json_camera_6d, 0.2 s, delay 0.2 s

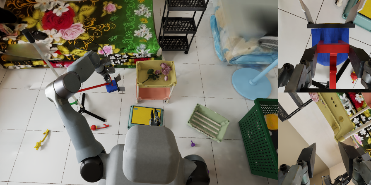R 105 129 1238, -5 -90 43, -52 39 76, 37. L -211 -89 1295, 23 36 90, 34 84 -42, 44. Camera 1535, 2 -45 -89
{"right": {"position": [0.105, 0.129, 1.238], "rotation": [0.853, 0.184, 0.488, -0.519, 0.387, 0.762], "gripper": 0.037}, "left": {"position": [-0.211, -0.089, 1.295], "rotation": [0.911, -0.406, -0.068, 0.342, 0.839, -0.423], "gripper": 0.044}}

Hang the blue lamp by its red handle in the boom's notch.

{"right": {"position": [0.105, 0.129, 1.238], "rotation": [0.853, 0.186, 0.488, -0.520, 0.387, 0.761], "gripper": 0.037}, "left": {"position": [-0.230, -0.082, 1.292], "rotation": [0.912, -0.406, -0.066, 0.342, 0.838, -0.426], "gripper": 0.000}}
